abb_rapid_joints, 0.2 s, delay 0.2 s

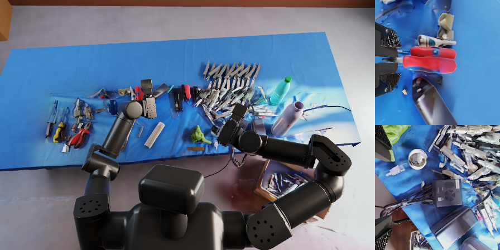R joints -100 -64 109 -135 -152 -16 -83, 410 -226 135, 32 -19 -93, -50 -87 0, 82. L joints -51 17 -33 -71 83 55 74, 633 199 44, 52 28 -81, 23 -96 -19, 9. Camera -39 -32 1178, 44 0 -90, 0 -100 0
T_ROB_R: MoveAbsJ [-100.3,-63.5,108.9,-135.0,-151.8,-15.7,-82.7], vmax, fine, tool0;
T_ROB_R: g_MoveTo 82.4;
T_ROB_L: MoveAbsJ [-50.9,16.6,-33.3,-71.2,83.0,55.3,73.7], vmax, fine, tool0;
T_ROB_L: g_MoveTo 8.8;

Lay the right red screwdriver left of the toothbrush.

T_ROB_R: g_MoveTo 82.2;
T_ROB_L: MoveAbsJ [-39.8,29.6,-23.9,-95.3,98.1,65.2,81.4], vmax, fine, tool0;
T_ROB_L: g_MoveTo 0.0;
